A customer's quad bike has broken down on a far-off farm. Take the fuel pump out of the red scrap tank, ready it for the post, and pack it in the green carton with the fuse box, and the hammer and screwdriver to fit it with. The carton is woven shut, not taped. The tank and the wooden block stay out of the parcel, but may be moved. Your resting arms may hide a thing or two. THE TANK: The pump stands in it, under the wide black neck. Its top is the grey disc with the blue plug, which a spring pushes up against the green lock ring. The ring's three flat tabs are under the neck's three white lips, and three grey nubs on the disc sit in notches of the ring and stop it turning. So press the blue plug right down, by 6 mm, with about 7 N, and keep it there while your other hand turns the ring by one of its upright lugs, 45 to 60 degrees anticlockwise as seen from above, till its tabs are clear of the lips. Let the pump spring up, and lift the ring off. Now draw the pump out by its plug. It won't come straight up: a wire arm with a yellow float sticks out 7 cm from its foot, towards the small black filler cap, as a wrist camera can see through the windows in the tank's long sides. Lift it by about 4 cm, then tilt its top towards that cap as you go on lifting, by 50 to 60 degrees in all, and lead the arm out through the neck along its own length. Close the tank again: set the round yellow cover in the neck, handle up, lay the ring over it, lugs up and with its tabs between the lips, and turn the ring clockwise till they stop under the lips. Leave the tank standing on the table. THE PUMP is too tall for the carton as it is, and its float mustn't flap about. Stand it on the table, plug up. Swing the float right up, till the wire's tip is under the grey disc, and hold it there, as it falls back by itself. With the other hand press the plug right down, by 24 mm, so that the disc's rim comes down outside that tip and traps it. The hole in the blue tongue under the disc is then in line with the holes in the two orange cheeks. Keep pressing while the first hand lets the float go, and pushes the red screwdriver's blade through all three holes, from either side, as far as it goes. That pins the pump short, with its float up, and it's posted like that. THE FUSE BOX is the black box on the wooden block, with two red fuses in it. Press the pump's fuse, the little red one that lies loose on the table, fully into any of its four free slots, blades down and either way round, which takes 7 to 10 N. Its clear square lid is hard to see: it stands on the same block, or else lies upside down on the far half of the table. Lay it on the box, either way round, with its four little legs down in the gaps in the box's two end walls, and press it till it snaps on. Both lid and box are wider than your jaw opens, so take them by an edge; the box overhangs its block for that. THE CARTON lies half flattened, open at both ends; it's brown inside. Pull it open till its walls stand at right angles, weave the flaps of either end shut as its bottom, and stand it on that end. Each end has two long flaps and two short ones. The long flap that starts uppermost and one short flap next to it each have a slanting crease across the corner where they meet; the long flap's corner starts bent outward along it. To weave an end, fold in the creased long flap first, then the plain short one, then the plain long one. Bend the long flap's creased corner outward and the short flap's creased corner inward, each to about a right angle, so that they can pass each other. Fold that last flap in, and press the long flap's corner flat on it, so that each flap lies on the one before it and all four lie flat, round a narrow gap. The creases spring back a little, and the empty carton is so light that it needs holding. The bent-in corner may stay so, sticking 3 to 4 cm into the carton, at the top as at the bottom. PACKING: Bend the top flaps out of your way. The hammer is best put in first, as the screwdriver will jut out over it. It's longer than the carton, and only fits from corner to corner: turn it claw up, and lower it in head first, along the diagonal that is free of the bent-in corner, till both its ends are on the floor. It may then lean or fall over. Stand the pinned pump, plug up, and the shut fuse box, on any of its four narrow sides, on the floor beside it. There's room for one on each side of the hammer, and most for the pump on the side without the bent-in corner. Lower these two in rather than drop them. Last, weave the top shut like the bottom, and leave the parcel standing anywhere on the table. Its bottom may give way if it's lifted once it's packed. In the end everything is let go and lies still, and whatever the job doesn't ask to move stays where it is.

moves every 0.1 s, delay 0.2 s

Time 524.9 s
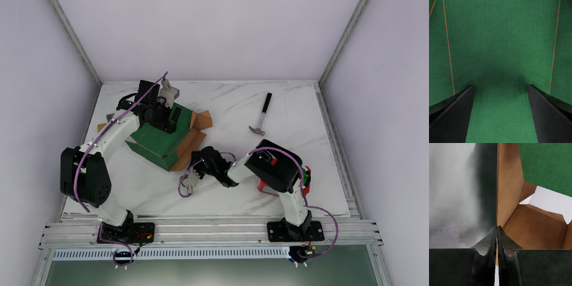C559 R476735375427551546456414525003 L454703392533578553586499448069

R499502498 L487540468480500508500
R495488505504502505500 L487540469480500508500
R496486506504502506500 L487540469480500508500
R496487506504502506500 L488540469480500508500
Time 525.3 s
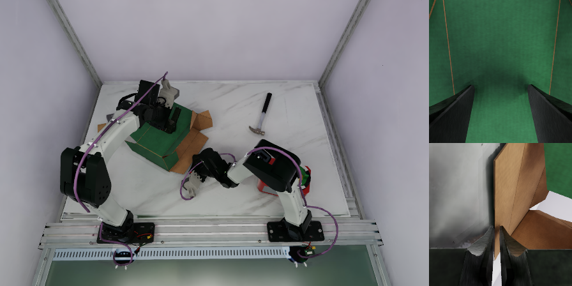C559 R477740373429556542451417527008 L454703392533578553586499448069

R496488505504502506505 L487540469480500508500
R496489505504502506505 L487540469480500508500
R496489505504502506500 L487540469480500508500
R497491505503502505500 L488540469480500508500
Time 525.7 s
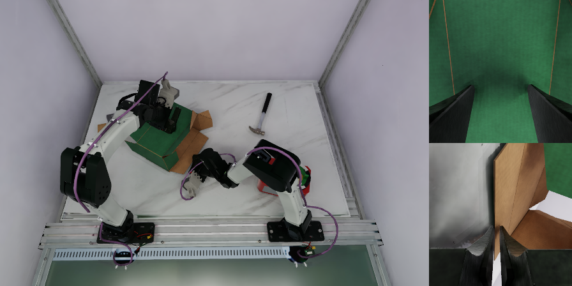C559 R477740373429556543451417527010 L454703392533578553586499448069

R497491505503502505500 L487540469480500508500
R497491505502502504500 L487540469480500508500
R497491505502503505500 L487540469480500508500
R497491505502503505500 L488540469480500508500
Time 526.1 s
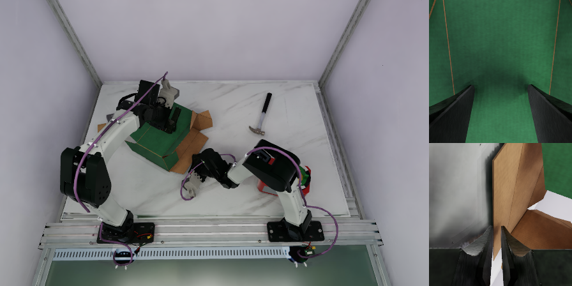C559 R477739373428555543452416526011 L454703392533578553586499448069

R497491505502503505500 L488540469480500508500
R497491505502503505500 L487540469480500508500
R497491505502503505500 L487540469480500508500
R497491505502503505500 L487540469480500508500
R498488503502503505500 L487540469480500508500
R498485501502503505500 L487540469480500508500
R498485501502503505500 L488540469480500508500
R498485501502503504500 L487540469480500508500
R504481498502503504500 L487540469480500508500
R510477494502503504500 L488540469480500508500
R517471490502503504505 L487540469480500508500
R521464491502504505505 L487540469480500508500
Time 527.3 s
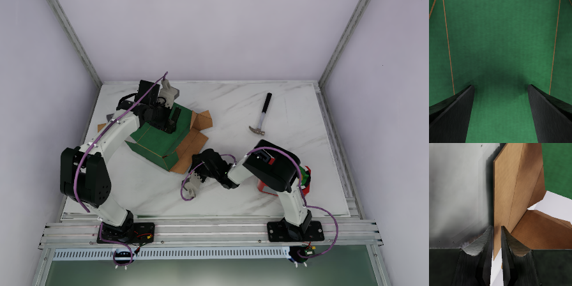C559 R477739372428555542451417526011 L454703392533578553586499448069

R523456493502504507515 L488540469480500508500
R523448495503505509512 L488540469480500508500
R513447500494505514518 L487540469480500508500
R502449504486504519511 L488540469480500508500
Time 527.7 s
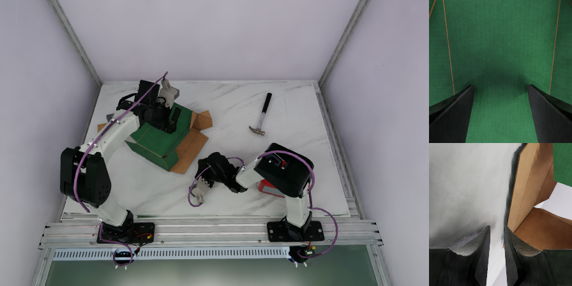C559 R485738364430561538446420528023 L454703392533578553586499448069

R487452512475504526517 L488540469480500508500
R478456514467504530510 L488540469480500508500
R469458514461503532516 L487540469480500508500
R466462510457501532510 L487540469480500508500
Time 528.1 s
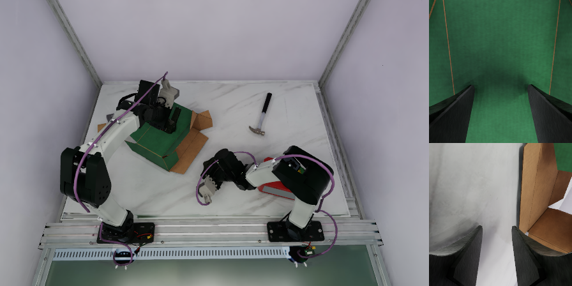C559 R491736360427564525451426546043 L454703392533578553586499448069

R465466509455500532517 L488540469480500508500
R466468507454499531511 L488540469480500508500
R468470505453498531517 L487540469480500508500
R469471505454498530510 L488540469480500508500
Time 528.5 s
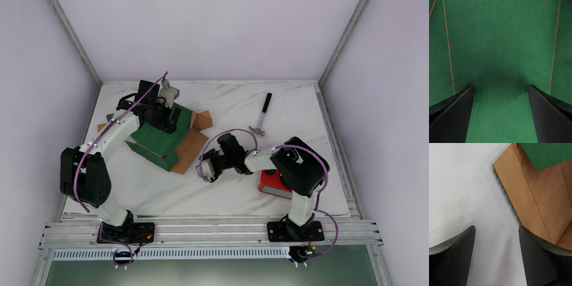C559 R486734361415552500467447578061 L454703392533578553586499448069

R471471506454497529517 L488540469480500508500
R472469508456497528511 L487540469480500508500
R477465512472499523508 L487540469480500508500
R481461516489501518500 L488540469480500508500
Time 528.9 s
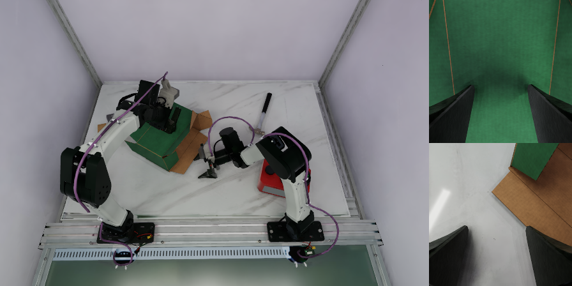C559 R480737358406527478475491596080 L454703392533578553586499448069

R484461518500504512500 L489540469481500508500
R485464519506504510500 L490540469481500508500
R485465520509504510500 L490540469481500508500
R486466521512504510500 L490540469480500508500
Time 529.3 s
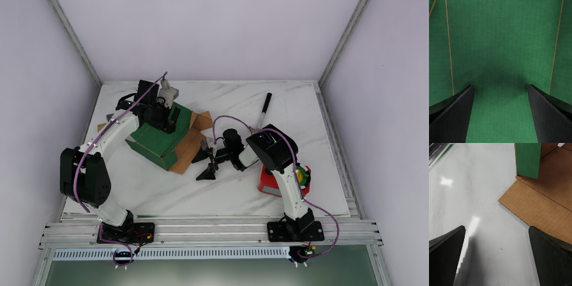C559 R479736357405511472474515595084 L453703392533578553586499448069

R486467522513504510500 L489540469480500508500
R486467522514504510500 L489540469480500508500
R486467522514504510500 L490540469481500508500
R486467522514504510500 L490540469481500508500
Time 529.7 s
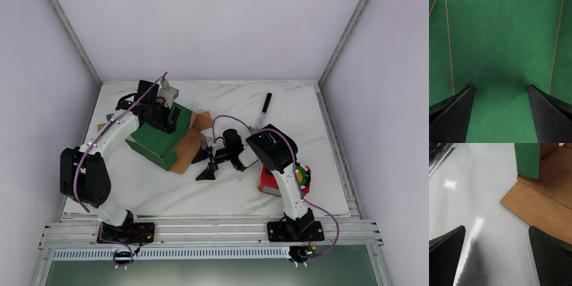C559 R478736357405511472474518595084 L453703392533578553586499448069

R486467522514504510500 L490540469481500508500
R486467522514504510500 L489540469480500508500
R487468521514504510500 L489540469480500508500
R488470521515504510500 L490540469481500508500
R489472520515504510500 L491540469481500507500
R490474519515504509500 L491540470481500507500
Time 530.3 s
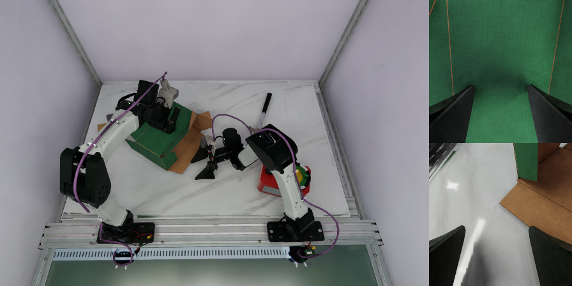C559 R478734357405510471473519594084 L453703392533578553586499449069

R491475518515504509500 L490540469480500507500
R491476519515505509500 L490541469480500508500
R491477518515505509500 L491541468480501508500
R491477518515505509500 L491540469480501507500
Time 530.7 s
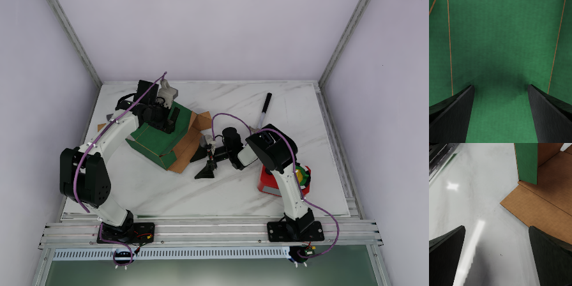C559 R477733357405509471473519594084 L453703392532578553586499449069

R491477518515505509500 L491540470481500507500
R492478518515505508500 L491540470481500507500
R492478517514505508500 L492540469481501507500
R492478517514504508500 L491540469480501507500
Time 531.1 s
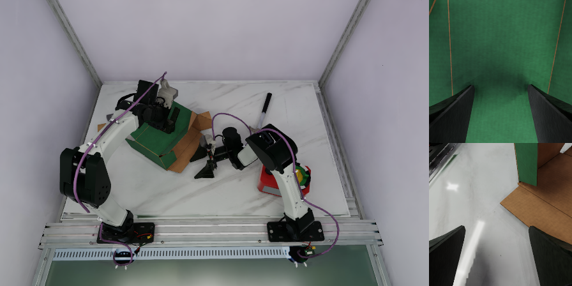C559 R477733357405509471473518594084 L453703392532578553586499449069

R492478517514504508500 L491541468480501507500
R492478517514504508500 L491541468480501508500
R492479518514505508500 L491540469481501508500
R492479518514505508500 L491540469480501508500
R492479517514505508500 L491540469480500507500
R493480517513505507500 L491540469480501507500
R493481517513505507500 L492540470481501507500
R493481516513505507500 L492540470481501507500
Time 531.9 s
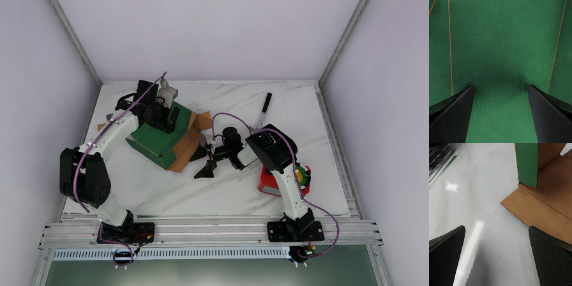C559 R477732358405508471472517595084 L453703392532578553586499449069

R493481516513505507500 L492540470481501507500
R493481516513505507500 L491540469480500507500
R493481516512505507500 L491540469480500508500
R493481516512505507500 L491540469480501508500
R494482516512505506500 L492540469481501507500
R495484515510505505500 L491540470481501507500
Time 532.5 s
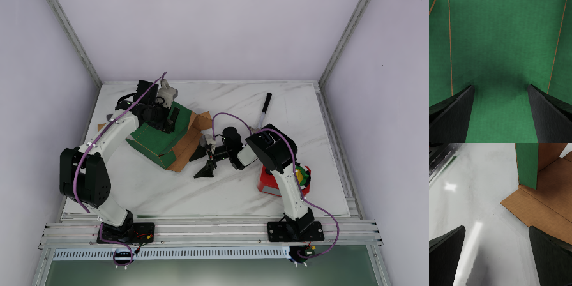C559 R476732358405507471472515595084 L453703392532578553586499449069

R495485515510505505500 L491540470481501507500
R495485515510505505500 L491540469480501507500
R495485515510505505500 L492540469480501507500
R495485515510505505500 L492540469480501507500
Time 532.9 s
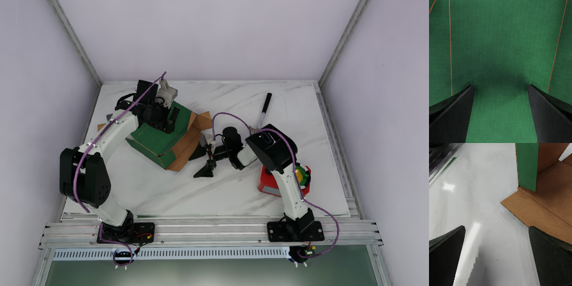C559 R476731358405507471472514595084 L452703392532578553586499449069

R496486515509505505500 L492540469481501507500
R496486514509505504500 L492540470481501507500
R497489511507504503500 L492540470481501507500
R498492508504504502500 L492540469480501507500
R500496505502502501500 L492540469480501507500
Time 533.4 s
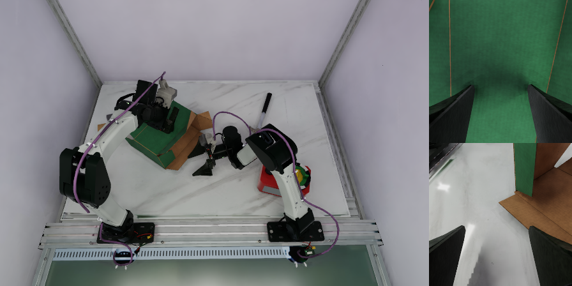C559 R475729360404506472473508596084 L452703392531578553587499450069

R504500497 L492540469480501507500
R505502493497498499500 L492540470481501507500
R505502492497497499500 L493540470481501507500
R505502491497497499500 L492540470481501507500
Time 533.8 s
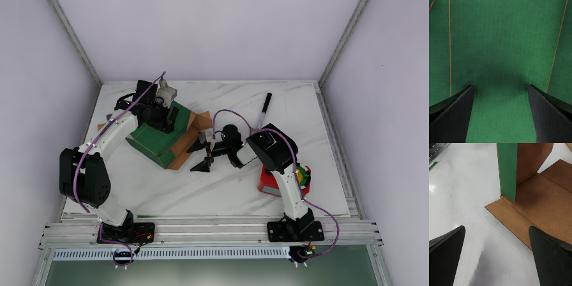C559 R473727364402505478478501598084 L452703392531578553587499450069

R505502491496496499500 L492540469480501507500
R505502490496496499500 L492540469480501507500
R507500487496496498500 L492540469480501507500
R509497483496496498500 L492540469481501507500
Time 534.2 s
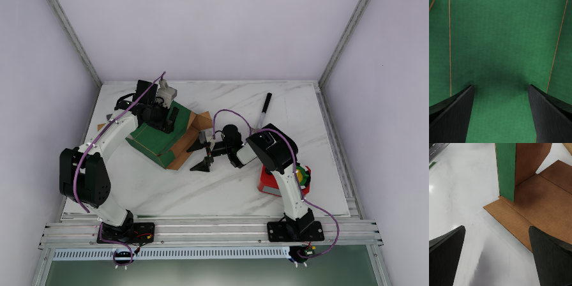C559 R473727364402505479479500598084 L452703392531578553587499450069

R511495481496496498500 L493540470481501507500
R513496479495496498500 L493540470481501507500
R514503477493496496500 L492540469480501507500
R513510478491496495500 L493540470480501507500
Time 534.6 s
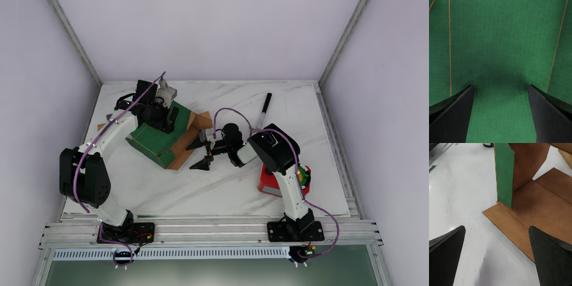C559 R473723364402503479479497598084 L452703392531578553587499450069

R512512480491496495500 L494540471480501507500
R511513481491496495500 L495540473481501507500
R511514482491496495500 L495540474481501507500
R511514482491496495500 L496540475481501507500
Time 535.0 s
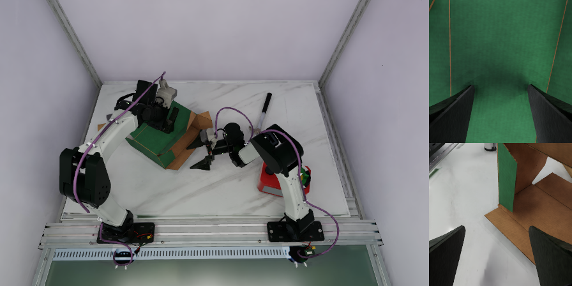C559 R474721364402503479479496598084 L452703392531579553587499450069

R511514482491496495500 L497540475480501507500
R511514482491496495500 L497540476480501507500
R511514482491496495500 L498540477480501507500
R509512483492496496500 L498540477481501507500
R506507487494496497500 L498540477482501507500
R503502491496497499500 L498540477482501507500
R502500494497497500500 L498540476482501507500
